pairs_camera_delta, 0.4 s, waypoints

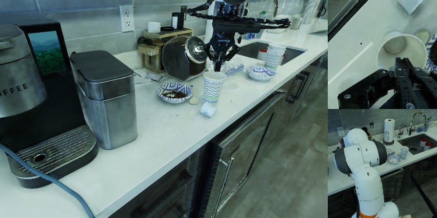R 200 -154 715, -2 84 54, -100 -3 0, 8. Camera 404, 2 -84 -55

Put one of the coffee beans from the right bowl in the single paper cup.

position x=+3 y=+1 z=-1 rotation rx=+0.0 ry=+0.2 rz=-0.1 grip=-8
